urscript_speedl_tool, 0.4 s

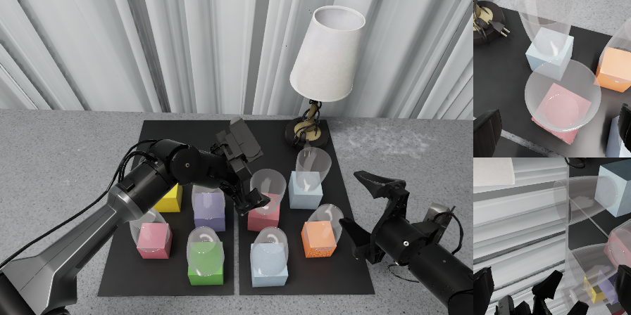R 212 464 281, -38 31 87, -5 93 -36, 99. L 33 507 355, 63 72 29, 39 3 -92, 99. Camera 699, 0 77 63, 100 0 0

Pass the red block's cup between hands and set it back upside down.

speedl(in_tool([0.000, 0.000, 0.000, 0.00, 0.00, 0.00]), a=5) # right
rq_move(0) # right
speedl(in_tool([0.000, 0.000, 0.000, -0.01, 0.00, -0.01]), a=5) # left
rq_move(0) # left
